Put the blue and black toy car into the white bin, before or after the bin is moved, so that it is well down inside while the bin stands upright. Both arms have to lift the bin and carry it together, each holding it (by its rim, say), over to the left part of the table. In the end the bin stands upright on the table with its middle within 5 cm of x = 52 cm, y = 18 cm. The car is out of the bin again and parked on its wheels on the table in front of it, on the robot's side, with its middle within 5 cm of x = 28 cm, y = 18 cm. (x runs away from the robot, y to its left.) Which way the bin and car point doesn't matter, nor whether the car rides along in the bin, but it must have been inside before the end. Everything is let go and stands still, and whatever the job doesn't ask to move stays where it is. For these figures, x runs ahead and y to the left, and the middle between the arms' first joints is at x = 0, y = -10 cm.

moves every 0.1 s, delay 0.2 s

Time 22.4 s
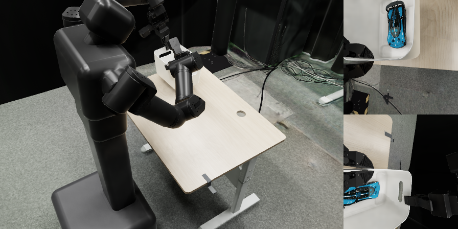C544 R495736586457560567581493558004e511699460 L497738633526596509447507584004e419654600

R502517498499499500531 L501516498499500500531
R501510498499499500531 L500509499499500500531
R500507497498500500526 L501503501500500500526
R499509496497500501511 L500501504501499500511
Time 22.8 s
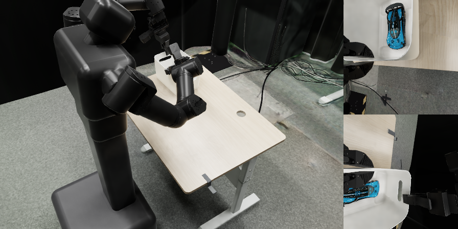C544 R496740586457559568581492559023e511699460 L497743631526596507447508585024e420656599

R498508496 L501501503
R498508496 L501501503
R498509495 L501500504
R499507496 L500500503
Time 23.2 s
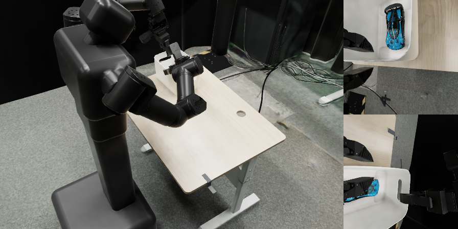C544 R496740586457560568581492559033e511698460 L497744632525596507447508584034e420656599

R499505497
R500503498
R500502499
hold
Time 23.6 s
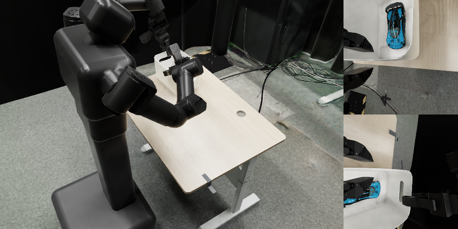C544 R496742585456560567581494559034e511699460 L497744632525596508446507584034e420656599

hold
R499485499500500500505 L500484501500500500507
R498470498500500500505 L499469502500500500507
R502458490502502499512 L504464497499491499514
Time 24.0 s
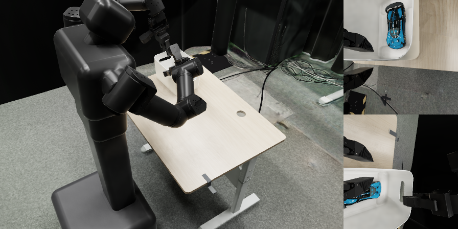C544 R495741584456561566581495558034e512698459 L496743632524597508446507584035e420656599

R506459480501504499509 L506470491498482500511
R514474461500507500513e518502462 L508485484496473502515
R518484448501509500509e514507448 L509497479495467503510
R523495438499510500513 L507505475495466503513
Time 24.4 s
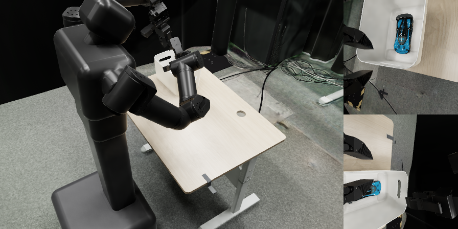C544 R498727576460561568584495554046e516698450 L499730629522597511427509568050e417655600

R519493438500510501509 L507506474495466503509
R521493437500511500513 L509505473494466503512
R521493437499511500509 L510504473494465502508e504519496
R521493438499511500513 L511504472495465502512e510521495
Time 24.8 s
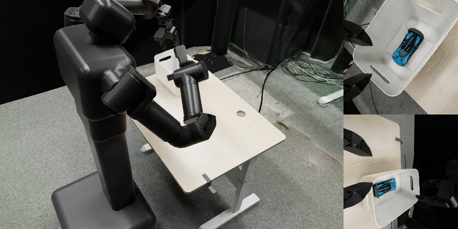C544 R508727550471563572592497540059e518701427 L502732621511599513403508522063e415660600

R522493437500512500509e478504442 L512505470494466502508
R522494436500512500513e473501441 L512504471495467502512
R522495436499511501509 L512503473495467502509
R524495436499511501513 L510502479496475502509
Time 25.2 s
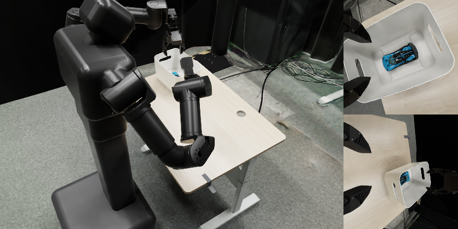C544 R516725524482564575597498525072e511701403 L506733611501600509405504469075e419666598

R524495436499512500509 L508502485497482501505
R522496438498512500512 L504501494499491501500
R522496440498511500509 L502500497
R517497454499508499509
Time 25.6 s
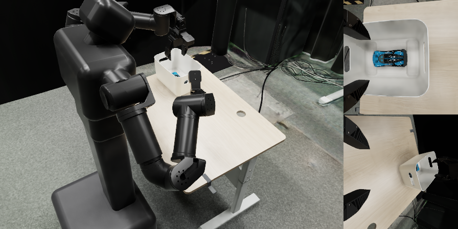C544 R526723499493565575600500509085e499696382 L509734604497600504417500445084e427668595

R513498465499506499506 Le501490503
R506498483 Le501490503
R503498495 L500498503
hold
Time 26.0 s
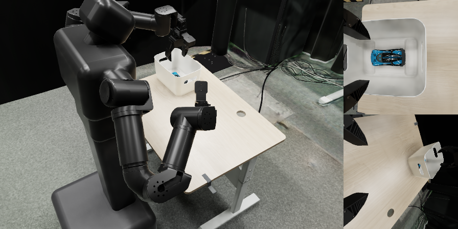C544 R531723484500567575600500500094e489691371 L509734604497600504417500445084e428667595

hold
hold
hold
hold
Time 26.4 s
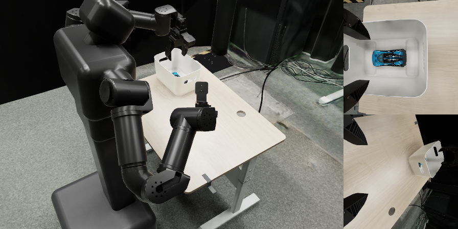C544 R531722484500566575600500500094e488691371 L509734604497600505417500445084e428667595

hold
hold
hold
L501517500500498500500
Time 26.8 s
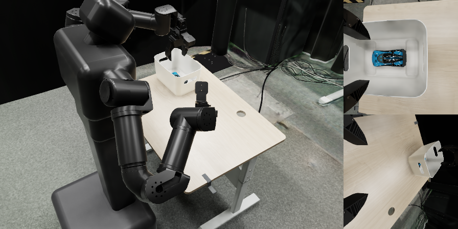C544 R531722485500566575600500500094e488691371 L509734604497600505417500445084e428667595

L502534500500497500500
L500555498
L499564498499498501500
L497562497
L497556497
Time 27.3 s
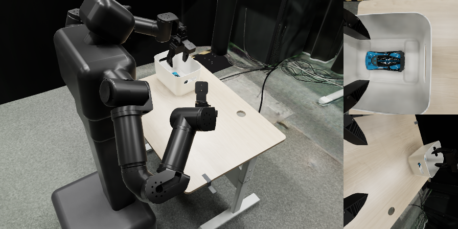C544 R531722485500566575600500500094e488691371 L511752605498600505419502442084e430673592

L498543498
L497534498
L499519499500500500460
L499510498500500500460
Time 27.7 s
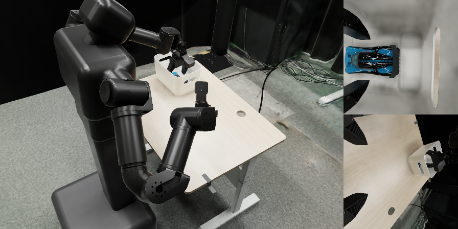C544 R531722485500566575600500500094e488691371 L510770605498600505419501441084e432680588

L500503498500500500460
L500502498499500500460
L500502498499500501460
L500502498500500501460
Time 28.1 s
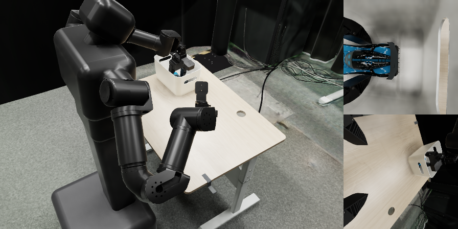C544 R531722485500566575600500500094e488691371 L510772605498600505419501441066e433682587

L500502498e499505498
L499502498e498505498
L499502498
L499502499
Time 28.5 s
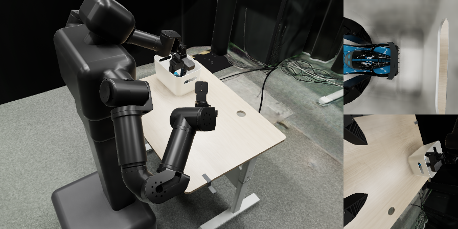C544 R531722485500566575600500500094e488691371 L510772605497600505419501441066e433682587

L499502499
L499485498
L499468498
L503443502
L504429504
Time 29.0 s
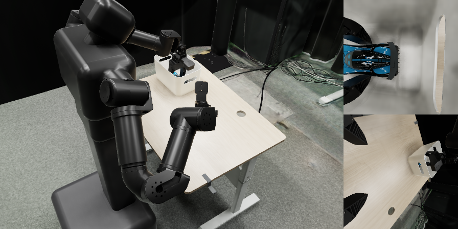C544 R531722485500566575600500500094e488691371 L509767603496600504419499441066e431680589

L497425499501502498490
L489427493501503498490
L470444482501506498490
L457459473501508498490
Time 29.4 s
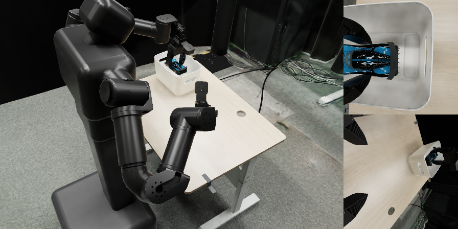C544 R531722485500566575600500500094e488691371 L506740602496600503418498442066e424671595

L444480466500509500490
L441492463501510499490
L438500462501510499490
L438503461500510500490
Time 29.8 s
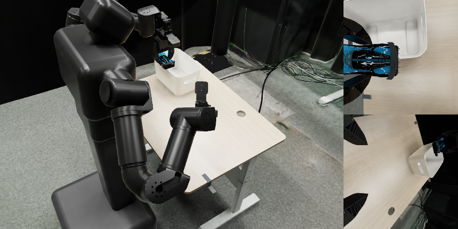C544 R531722485500566575600500500094e488691371 L485730589498600505412500452066e406664599

L445519466500509500490
L451534470500508500490
L466553480500505501490
L480564488500503502490
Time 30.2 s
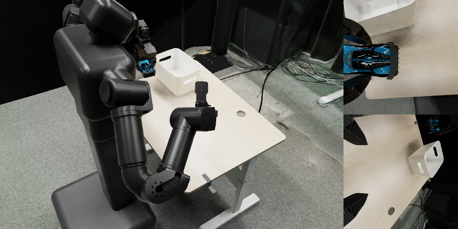C544 R531722485500566575600500500094e488691371 L463737576500600505407502464066e390663598

L490556495
L495543498
L500522501
L500507501
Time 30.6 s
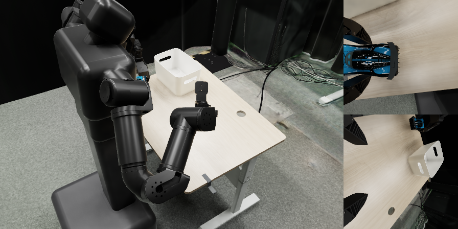C544 R531722485500566575600500500094e488691371 L458759573498600505406500466066e387667596

L503499502
L503499502
L503499502e497503498
L503499502
hold
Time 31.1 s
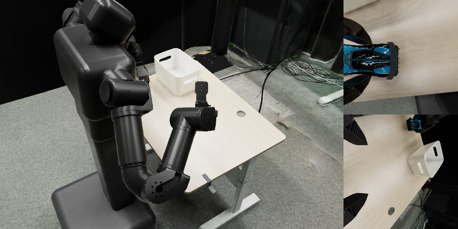C544 R531722485500566575600500500094e488691371 L458760573498600505406500466066e388669596

hold
hold
hold
hold
